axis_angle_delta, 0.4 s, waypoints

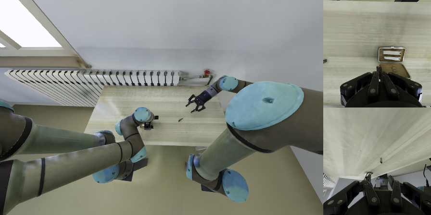R 432 -151 122, -46 68 -57, -83 -56 0, 60. L 354 145 63, 31 2 -95, -8 100 0, 2. Camera 79 9 770, 47 8 -88, 9 -99 -4

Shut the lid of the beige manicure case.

right position: 0.0 0.0 0.0; rotation: -0.42 0.91 0.05 0.1; gripper: 6.0
left position: -0.2 0.0 0.0; rotation: 0.20 -0.98 -0.02 1.9; gripper: 2.2
